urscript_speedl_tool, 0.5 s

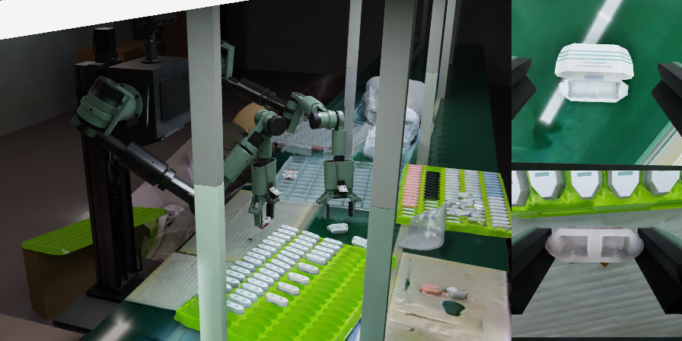R 27 765 1638, 1 100 1, -57 1 -82, 54. L 280 801 1734, 3 98 -17, -99 0 -16, 74. Camera 846, 0 34 94, 100 0 0

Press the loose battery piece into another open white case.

speedl(in_tool([0.000, 0.000, 0.000, 0.00, 0.00, 0.00]), a=5) # right
rq_move(86) # right
speedl(in_tool([0.001, -0.001, 0.075, 0.00, 0.00, 0.00]), a=5) # left
rq_move(3) # left
